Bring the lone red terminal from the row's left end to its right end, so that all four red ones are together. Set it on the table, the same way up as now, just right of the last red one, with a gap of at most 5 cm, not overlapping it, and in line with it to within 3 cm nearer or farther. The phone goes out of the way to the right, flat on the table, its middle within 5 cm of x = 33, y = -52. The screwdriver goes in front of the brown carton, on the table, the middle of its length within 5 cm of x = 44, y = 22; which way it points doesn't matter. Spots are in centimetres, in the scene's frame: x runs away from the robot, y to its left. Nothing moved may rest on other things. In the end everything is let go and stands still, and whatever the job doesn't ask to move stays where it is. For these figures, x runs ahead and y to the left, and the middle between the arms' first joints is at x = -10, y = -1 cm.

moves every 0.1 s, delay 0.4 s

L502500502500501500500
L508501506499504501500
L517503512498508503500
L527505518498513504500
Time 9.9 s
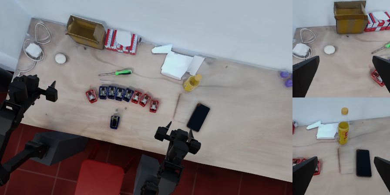C584 R540754247529562573593499463087 L388759300523566571595502468086

L534509522497516505500
L542512525497519506500
L549517527497522506500
L555523527496524506500
L559529525496525505500
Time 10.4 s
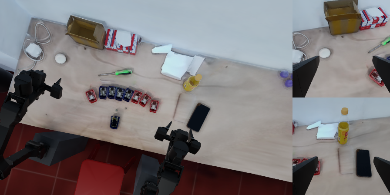C584 R540754247529562573593499463086 L396760306529570566590504456086

L561535522497526505500
L561540518498526504500
L560543513498526503500
L556545508498525503500
L552546503499523502500
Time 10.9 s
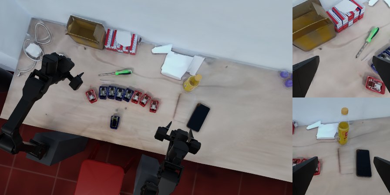C584 R540754247529562573593499463086 L423772318545577546565507424086

L547545499499521501500
L540541497499518501500
L531534496499514500500
L522525496500510500500
L512516498500506500500
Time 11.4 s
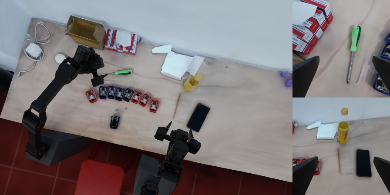C584 R540754247529562573593499463086 L451795322555581521527506404086

L504507500
L501500501
hold
hold
hold
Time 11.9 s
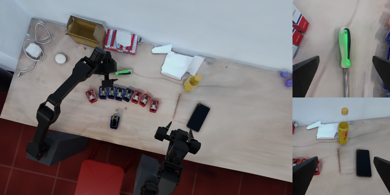C584 R540754247529562573593499463086 L463809320558581508508505400086

hold
L505503500500499500494
L510506501500498500494
L509506501500498500488
L509506501500498500488
L510507502500497499488
L508505502500498500488
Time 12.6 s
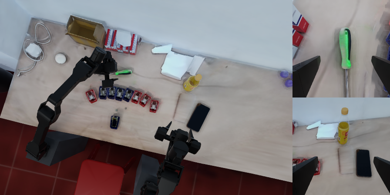C584 R540754247529562573593499463086 L464809320558581508508505400082

L507508501500499500488
L507510502500500500490
L505508501
L505508501500500500494
L506509502
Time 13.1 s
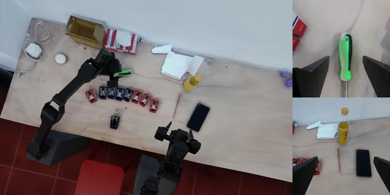C584 R540754247529562573593499463086 L469813321558581510512505401050

L508510502500500500488
L508511501500500500489
L505506501
L502504501
L502503501
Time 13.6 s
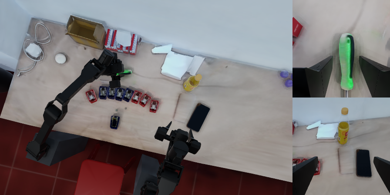C584 R540754247529562573593499463086 L472817321558581510511505401037

L502502501500500500494
L500501501500500500494
L500499500500500500488
L500501500499499500488
L500500500500500500488
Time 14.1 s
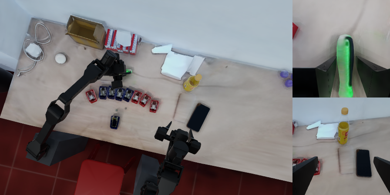C584 R540754247529562573593499463086 L474820322558581511511505401029

L500500500500500500488
L500500500500500500494
L500500500500500500494
L500497500500500500494
L500494500500500500504
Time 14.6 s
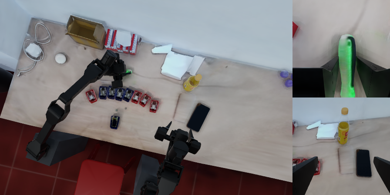C584 R540754247529562573593499463086 L474820322558581510512504401022

L495479503501499499500
L489468506502499498500
L491476505
L497491502
hold
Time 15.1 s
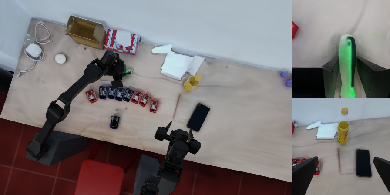C584 R540754247529562573593499463086 L474819322558581510512504401022

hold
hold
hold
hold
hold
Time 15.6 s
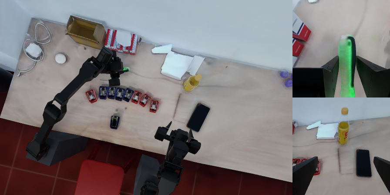C584 R540754247529562573593499463086 L471811323559580512513506401022

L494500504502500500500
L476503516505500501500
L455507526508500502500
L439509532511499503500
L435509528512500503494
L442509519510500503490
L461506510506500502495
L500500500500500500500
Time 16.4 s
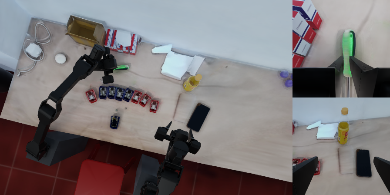C584 R540754247529562573593499463086 L459813330558579518512513402013

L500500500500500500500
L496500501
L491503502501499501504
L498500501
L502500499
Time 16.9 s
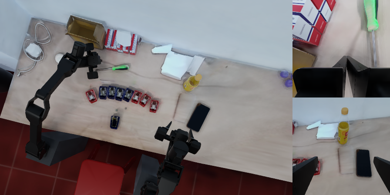C584 R540754247529562573593499463086 L442815337556578526512524404000

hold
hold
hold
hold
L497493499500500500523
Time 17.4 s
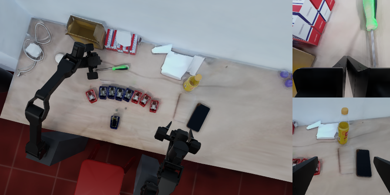C584 R540754247529562573593499463086 L440816337556578527512525404000

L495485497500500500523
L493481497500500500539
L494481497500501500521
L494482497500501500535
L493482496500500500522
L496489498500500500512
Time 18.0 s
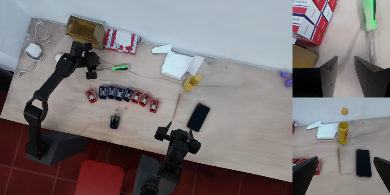C584 R540754247529562573593499463086 L439812337555579528512525404030

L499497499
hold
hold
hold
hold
